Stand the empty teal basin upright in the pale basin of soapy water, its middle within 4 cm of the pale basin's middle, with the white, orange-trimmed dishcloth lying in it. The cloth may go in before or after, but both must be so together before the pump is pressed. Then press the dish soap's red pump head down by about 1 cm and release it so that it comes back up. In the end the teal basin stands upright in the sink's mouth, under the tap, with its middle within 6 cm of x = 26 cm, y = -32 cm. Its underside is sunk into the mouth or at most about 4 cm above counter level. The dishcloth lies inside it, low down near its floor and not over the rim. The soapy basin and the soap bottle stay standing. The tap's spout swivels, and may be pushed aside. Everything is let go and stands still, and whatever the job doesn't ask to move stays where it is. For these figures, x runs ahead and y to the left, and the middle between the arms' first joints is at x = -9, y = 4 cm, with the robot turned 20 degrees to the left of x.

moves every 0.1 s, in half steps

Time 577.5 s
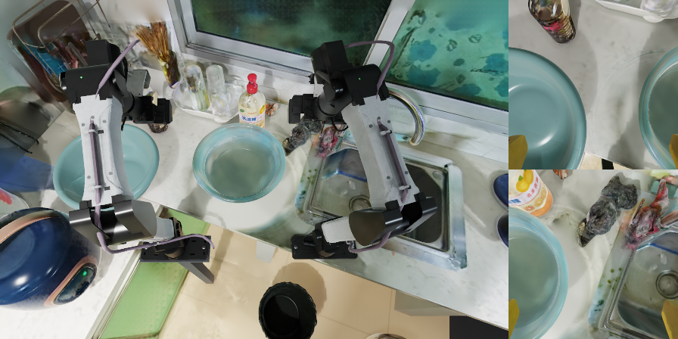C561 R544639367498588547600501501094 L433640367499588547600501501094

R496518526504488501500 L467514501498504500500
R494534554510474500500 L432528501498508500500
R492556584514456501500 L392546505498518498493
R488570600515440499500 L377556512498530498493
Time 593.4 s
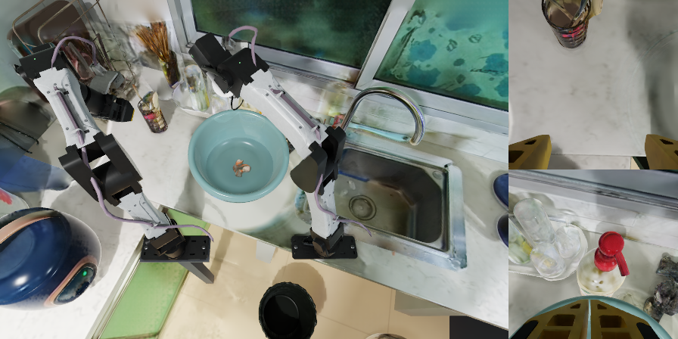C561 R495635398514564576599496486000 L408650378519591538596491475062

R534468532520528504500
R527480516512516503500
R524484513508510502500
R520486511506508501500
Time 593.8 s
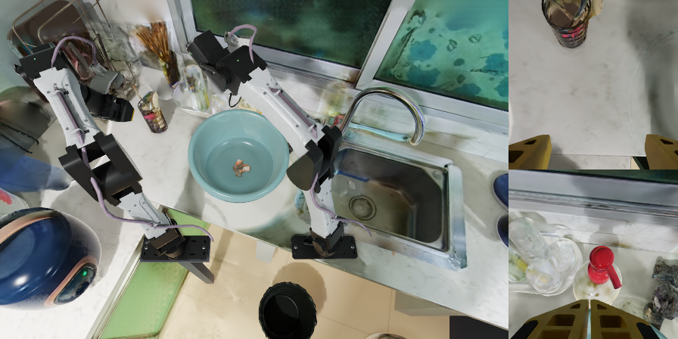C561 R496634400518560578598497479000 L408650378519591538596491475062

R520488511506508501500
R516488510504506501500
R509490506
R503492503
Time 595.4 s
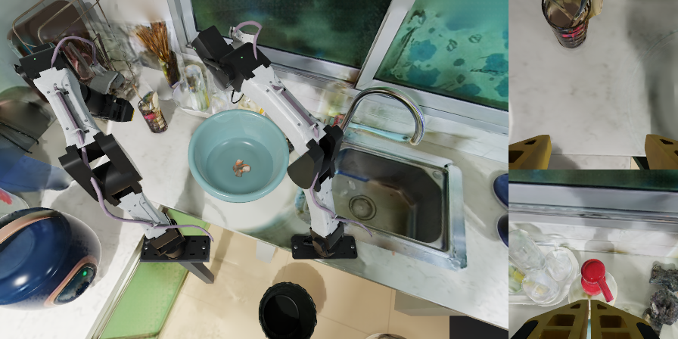C561 R500632404521557579597500475000 L408650378519591538596491475062

R521536572
R517554569493494494500
R505568544491492494500
R495574521489490493500
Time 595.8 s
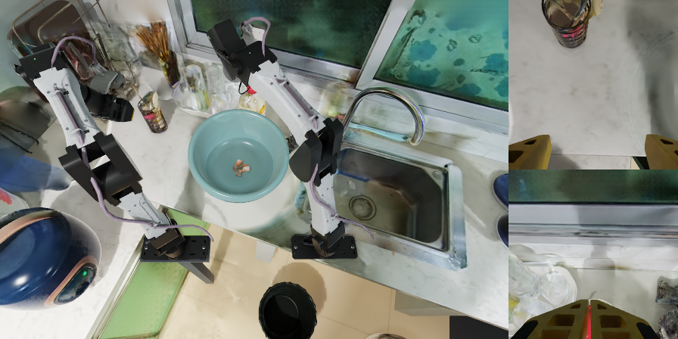C561 R504637416522556580596501472000 L408650378519591538596491475062

R491572502489490493500
R493556494493492496500
R498544489496494499500
R502540484496494501500
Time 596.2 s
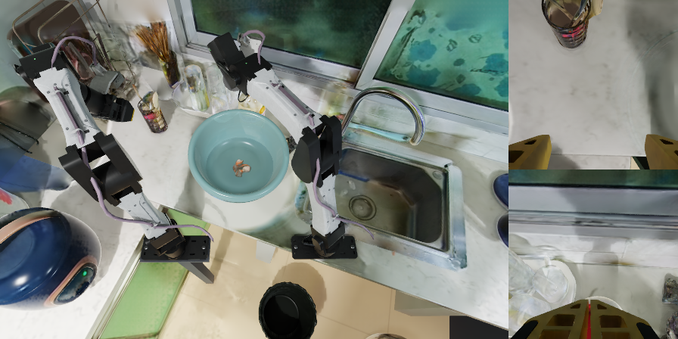C561 R503645417522556580596501473000 L408650378519591538596491475062

R500562484490494498500
R500580482487494495500
R498600481483494494500
R498618481479492491500
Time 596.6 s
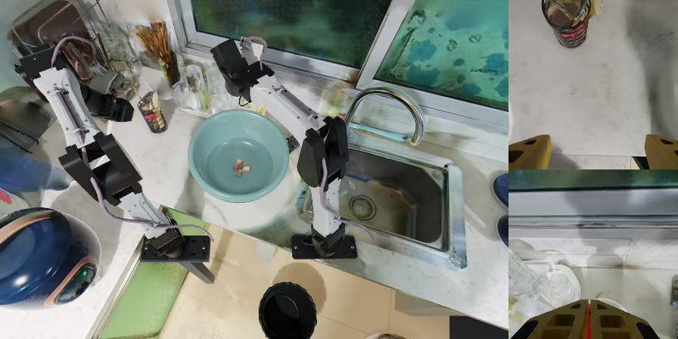C561 R503647417520553583596506473000 L408650378519591538596491475062

R498628481478492489500
R497628479476492489500
R497626479472492488500
R497624479470492485500
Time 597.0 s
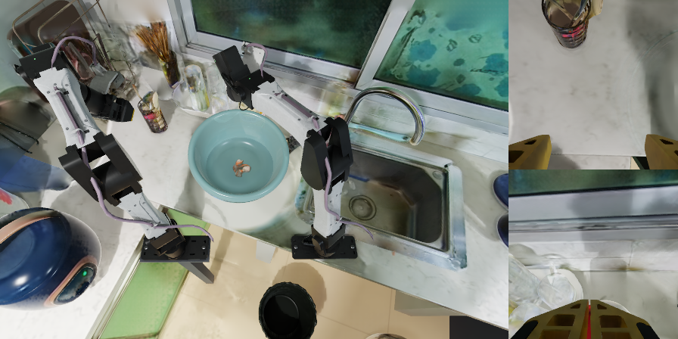C561 R503648417520549585596510472000 L408650378519591538596491475062

R497624479469490485500
R495624478467490484500
R495624478467490482500
R495622478467490482500
R495624478467490482500
R495624478467490484500
R495590478467490482500
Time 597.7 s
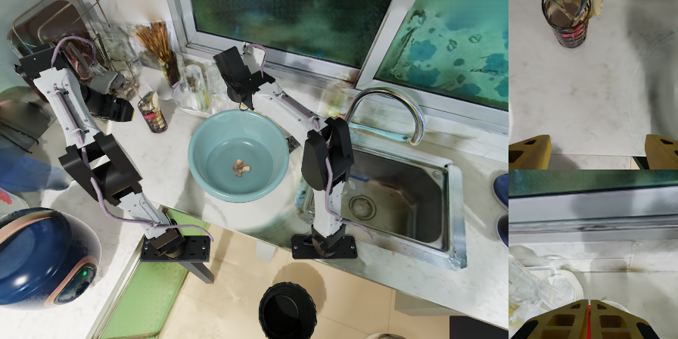C561 R504648417520549585596510472000 L408650378519591538596491475062

R494556480467490482500
R491500484470490485500
R485446493479492491500
R457424474484488500500
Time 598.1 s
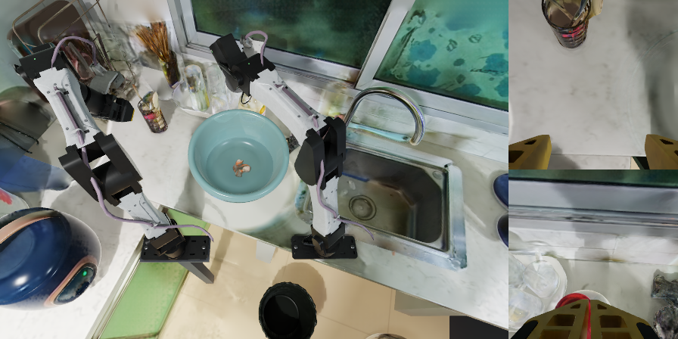C561 R506643414525558577596495473000 L408650378519591538596491475062

R432422454486484507500
R395454421488480516500
R364482394489476522500
R360522375480470518514
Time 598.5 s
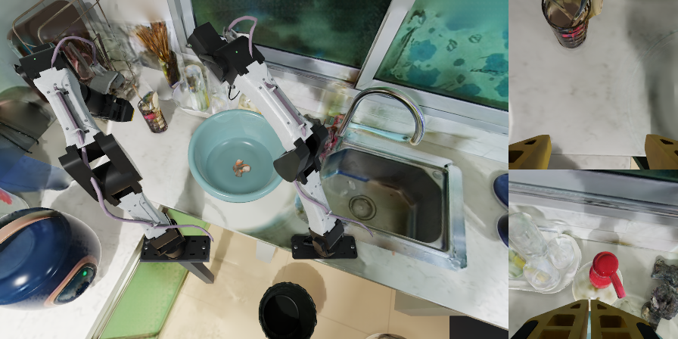C561 R493635401516565574598495483002 L408650378519591538596491475062

R369544372474468515509
R387568371466464505522
R403588364458460495516
R415590358458456495526
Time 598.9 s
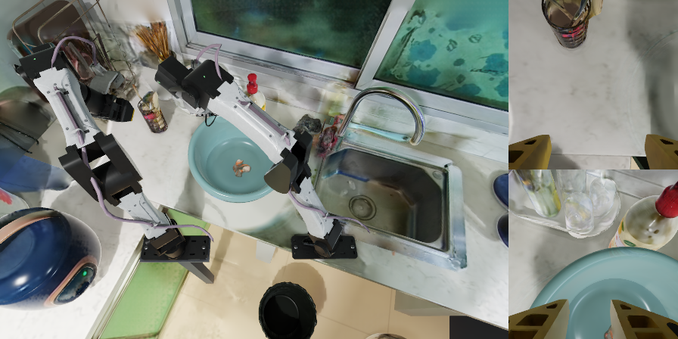C561 R474648382505578563599491503031 L408650378519591538596491475062

R422578354462454498518
R428566355465454502523
R431560358467452503515
R446548382471458502514
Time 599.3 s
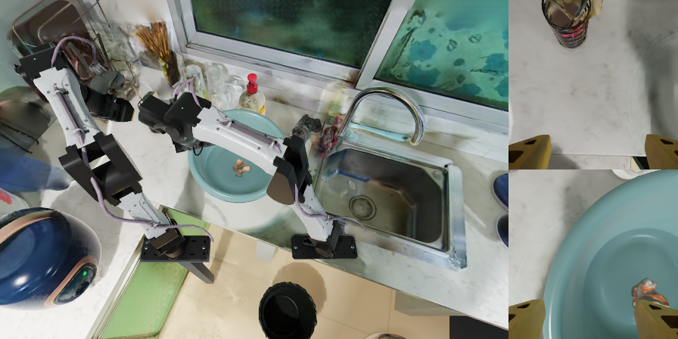C561 R463663362496588548596490526060 L408650378519591538596491475062

R458536403475466501508
R477512436485478503500
R487500458491484504500
R496496470495490503500
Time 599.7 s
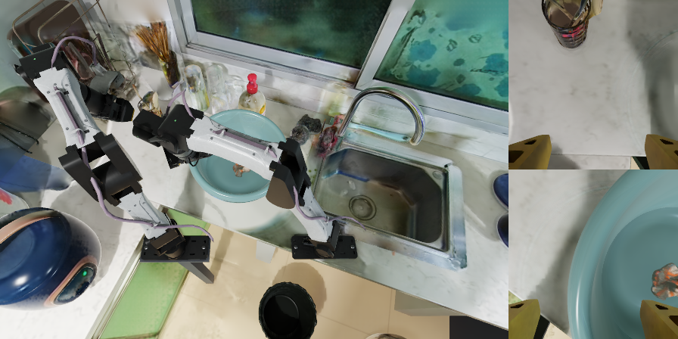C561 R459667355493591542593491535065 L408650378519591538596491475062

R497492475495490503500
R497490477497492503500
R497488477497492505500
R498488479497494505500
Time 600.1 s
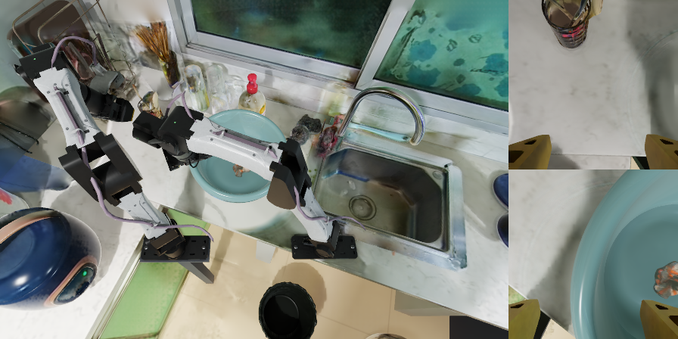C561 R459667353492591540593492537065 L408650378519591538596491475062

R499486485499496504500
R499490494
hold
hold
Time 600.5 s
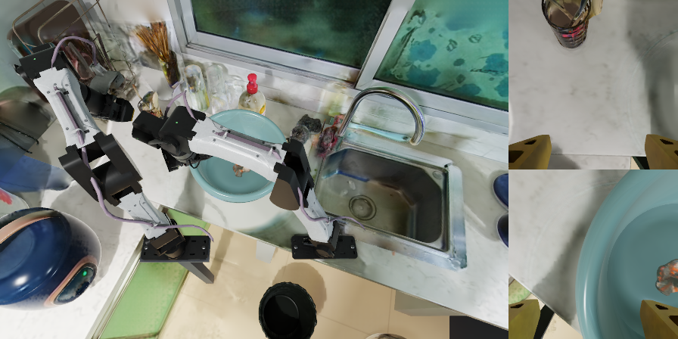C561 R459665352489591540592494538065 L408650378519591538596491475062

hold
R502536500
R500570500
R507586497
R509584498
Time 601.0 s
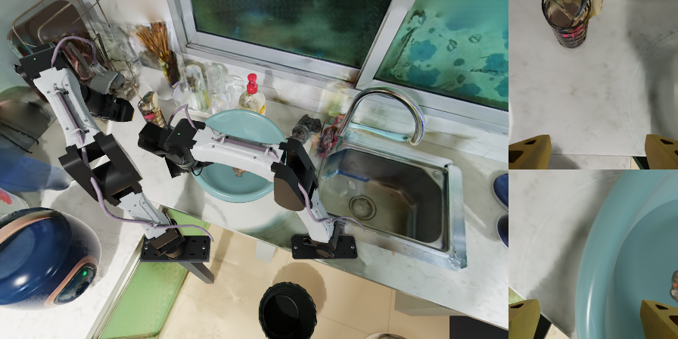C561 R458676352489591540592494538065 L408650378519591538596491475062

R509546498
R506514499
R500492500502500502477
R500490502502500502477
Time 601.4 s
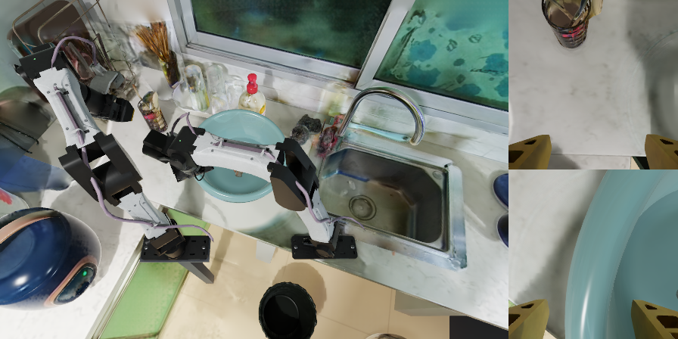C561 R459681351490591539592493538048 L408650378519591538596491475062

R500494502502500502489
R500496502
hold
hold
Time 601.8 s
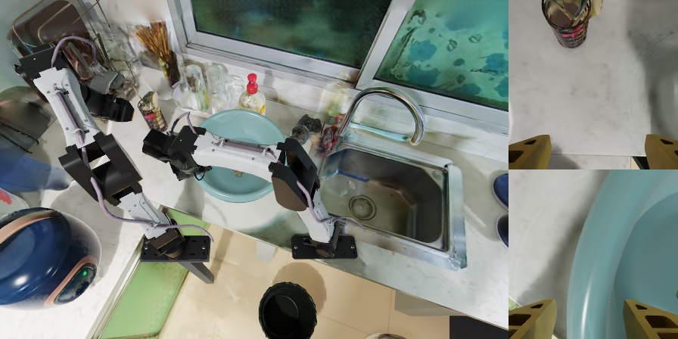C561 R459680351489591540592494538043 L408650378519591538596491475062

R502500500500500500460
R502502500500500500460
R500500500500500500475
R500500500500500500475
R500500500500500500475
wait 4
R500480498
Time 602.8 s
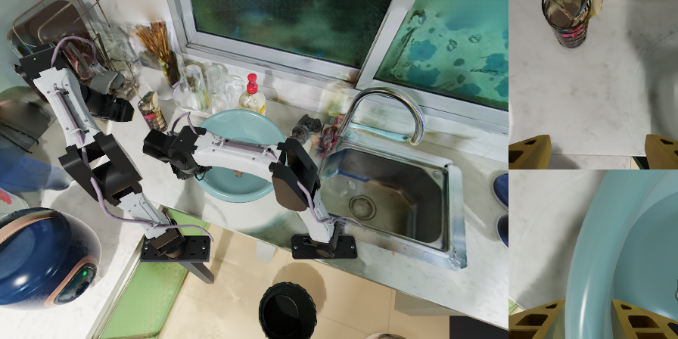C561 R459680351489591540592494539026 L408650378519591538596491475062

R501460494500500498490
R500426490501500496490
R496404489505502497490
R500394492506504499490
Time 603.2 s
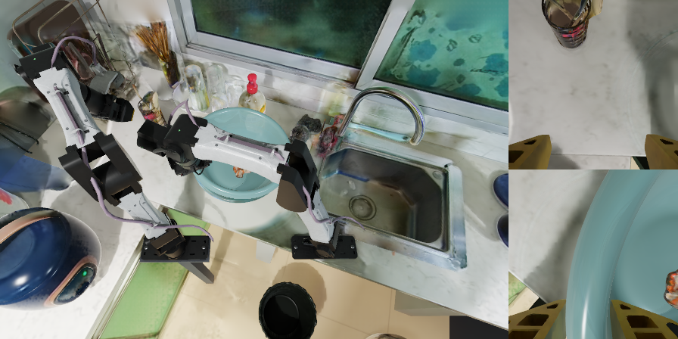C561 R461667348491592538591492541025 L408650378519591538596491475062

R499396494506506499490
R528414494508512502490
R553430491509516506490
R591450496509518506490
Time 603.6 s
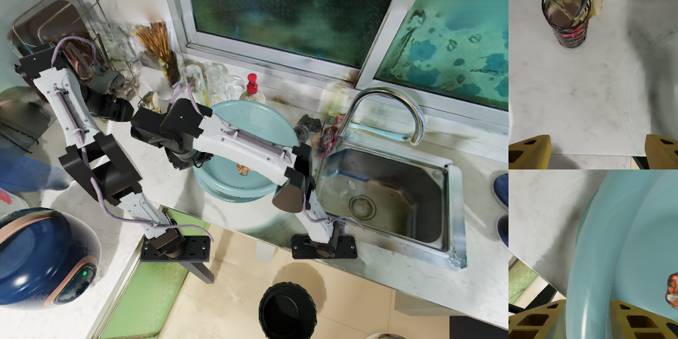C561 R466655344492593537593493537025 L408650378519591538596491475062

R619450500510520508490
R631456509508520510490
R633468519506522510490
R634488524501522504490
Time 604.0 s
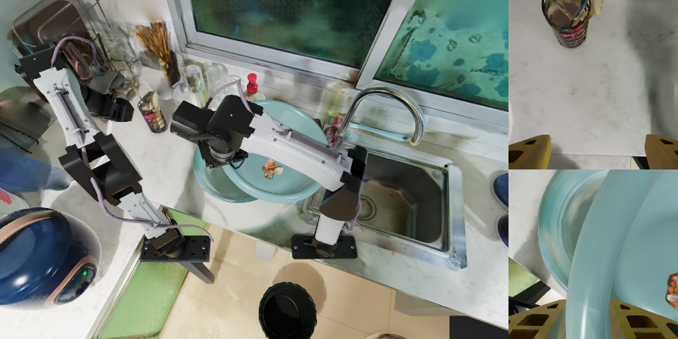C561 R487648342489592539596499529025 L408650378519591538596491475062

R629498520497520503490
R624504515497516503490
R622504513497512503490
R621510508497510503490
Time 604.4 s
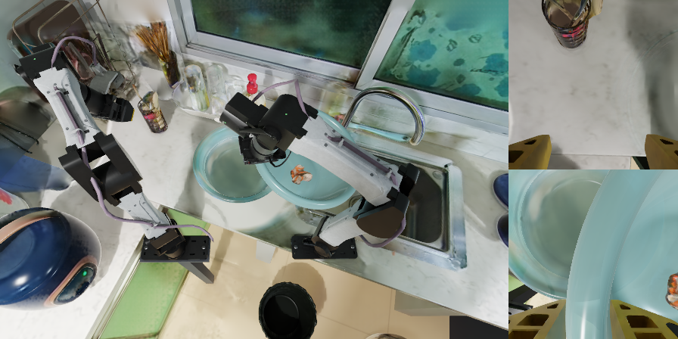C561 R509649343489592537598505518025 L408650378519591538596491475062

R621514506495508503490
R618524502496508501490
R616530501494508499490
R611540506495510497490
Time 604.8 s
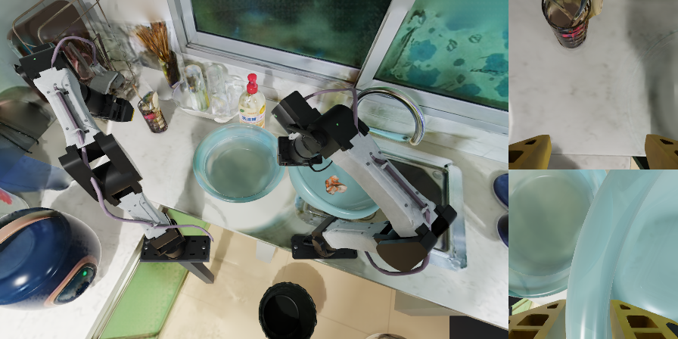C561 R531652343489592536599510506025 L408650378519591538596491475062

R608548514497510495490
R604556519496510491490
R603560523494510489490
R600560530493508486490
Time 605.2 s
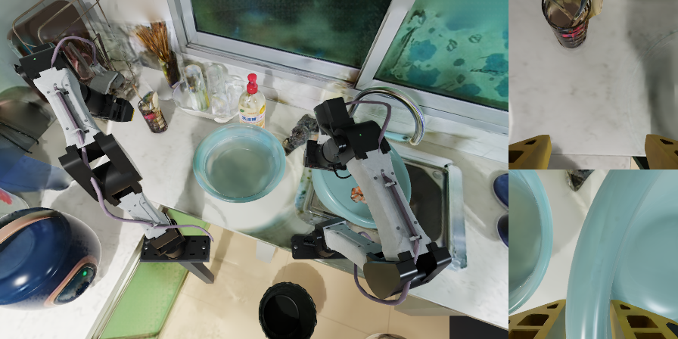C561 R549661346495593537599509491025 L408650378519591538596491475062

R598560538491508484490
R597560542490506481490
R598562546490506481490
R599568544488506481490
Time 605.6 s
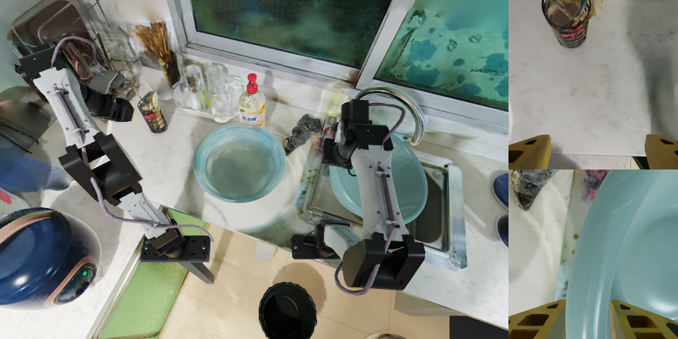C561 R565671354504593536598503482025 L408650378519591538596491475062

R599572542485508482490
R593582533487506485490
R588590528487506485490
R565606512487504487490
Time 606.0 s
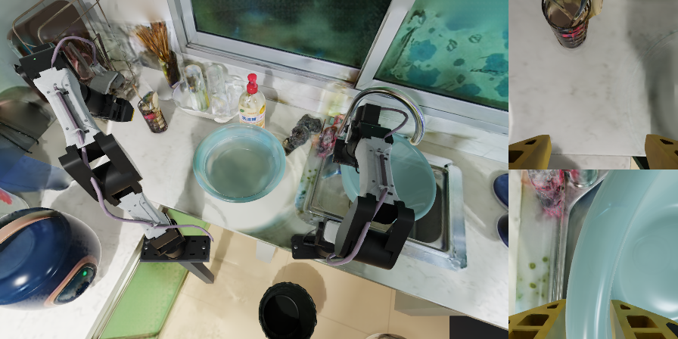C561 R578685361511594533597498476025 L408650378519591538596491475062

R545614502488502489490
R528608492488500491490
R521598486487502493490
R521582490489502493490
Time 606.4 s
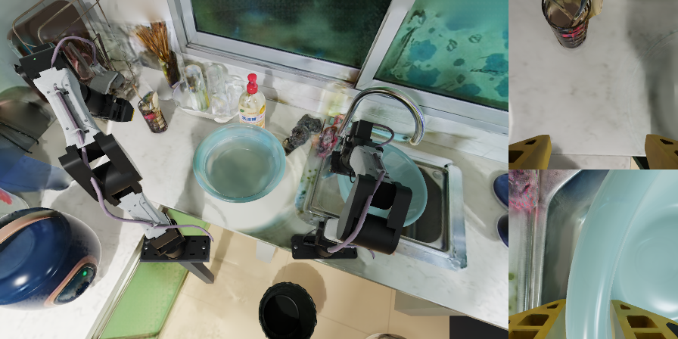C561 R580702362511594532597496477025 L408650378519591538596491475062

R521572490491504494490
R521560490491504494490
R519552490491502494490
R517538487491502496490
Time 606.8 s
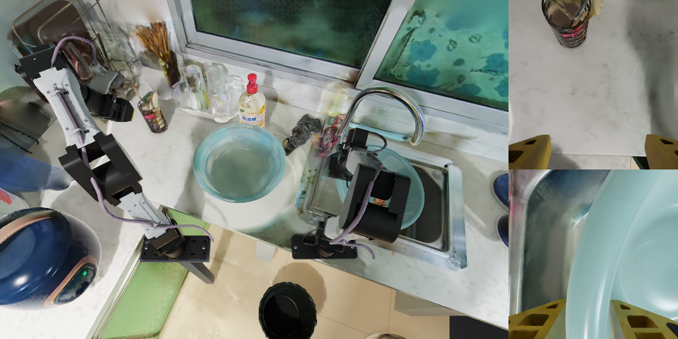C561 R582709362515594532597493476025 L408650378519591538596491475062

R509530486490502498490
R505522487491502502490
R505520489491502502490
R505520489491502502490
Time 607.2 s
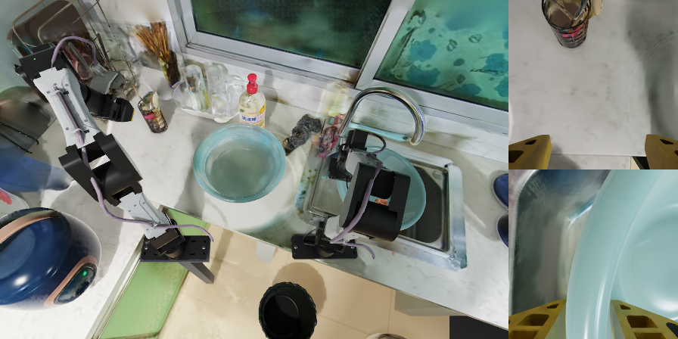C561 R582710362516593532597491477025 L408650378519591538596491475062

R505520489491502502490
R503516488493502505490
R498512491495504505490
R495510493497504505490
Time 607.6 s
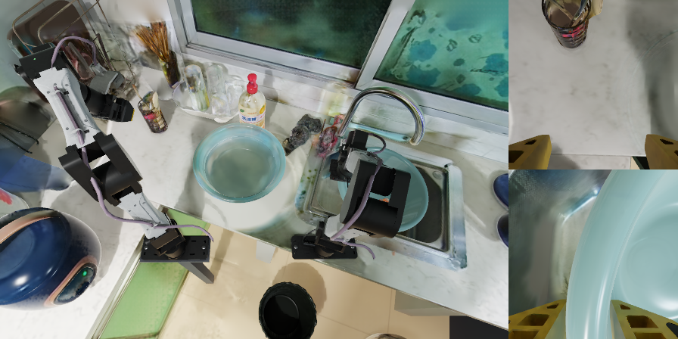C561 R584712361517594530597489478025 L408650378519591538596491475062

R493508494499504506490
R493506494499504506490
R493506494498504508490
R493506494499504506534
